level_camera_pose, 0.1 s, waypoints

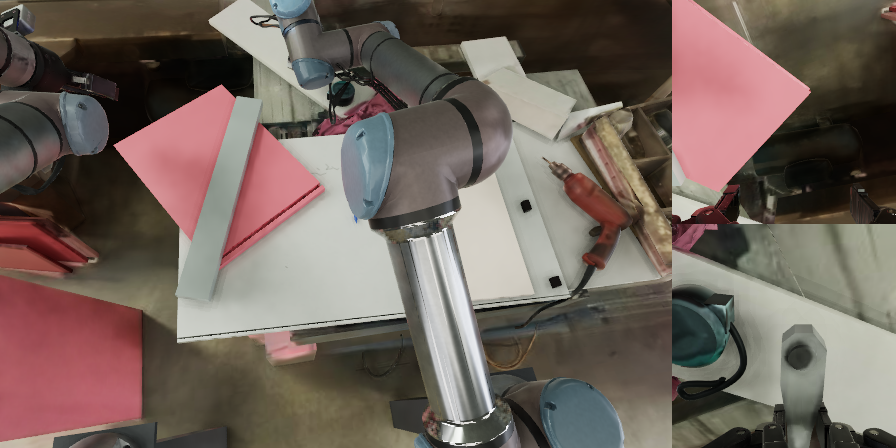R 3 718 837, 19 84 51, -95 2 32, 27. L -427 583 549, 12 85 52, -98 2 19, 87. Camera 772, 6 90 43, 100 -7 0
R501679459519584551405502532027 L393646387512585552402502519087

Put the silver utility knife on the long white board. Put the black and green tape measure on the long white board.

R500685460519584550405502532000 L393646387512584553402503519087
